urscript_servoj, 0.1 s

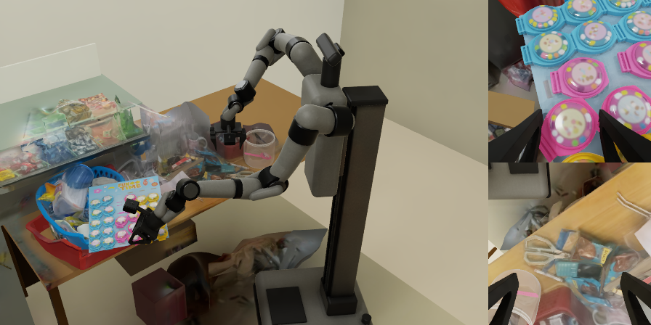R joints -55 73 -74 -142 -6 59 -58, 308 -183 229, 1 -1 -100, 100 -1 1, 89. L joints -12 -11 14 -91 -36 51 -38, 648 225 168, 72 -13 -69, -18 -98 -1, 49. Camera 427 1519 1322, -9 -82 -56, -99 11 0
servoj([-0.9555, 1.2755, -1.2854, -2.4766, -0.1092, 1.0304, -1.0168]) # right
rq_move(2) # right
servoj([-0.2022, -0.1919, 0.2497, -1.5928, -0.6342, 0.8901, -0.6554]) # left
rq_move(116) # left

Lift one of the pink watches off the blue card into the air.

servoj([-0.1948, -0.1915, 0.2484, -1.5814, -0.6387, 0.9027, -0.6522]) # left
rq_move(113) # left
